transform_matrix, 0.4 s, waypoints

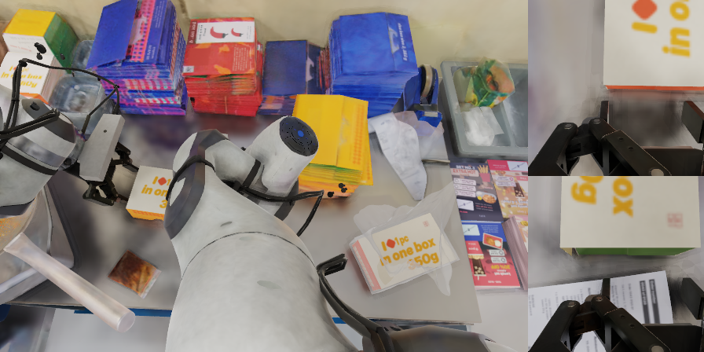R 422 93 16, 3 40 -92, 99 -11 -1, 71. L 443 318 19, -2 -41 -91, -100 10 -2, 72. Camera 152 3 753, 41 1 -91, 4 -100 1
right matrix: 0.100 0.994 0.035 0.422 0.911 -0.106 0.399 0.093 0.400 -0.008 -0.916 0.016; gripper: 0.071
left matrix: -0.097 -0.995 -0.022 0.443 -0.908 0.097 -0.408 0.318 0.408 -0.019 -0.913 0.019; gripper: 0.072

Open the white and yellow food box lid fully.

right matrix: 0.100 0.994 0.035 0.419 0.908 -0.106 0.406 0.093 0.408 -0.009 -0.913 0.018
left matrix: -0.099 -0.994 -0.045 0.444 -0.909 0.108 -0.402 0.322 0.405 0.001 -0.914 0.017
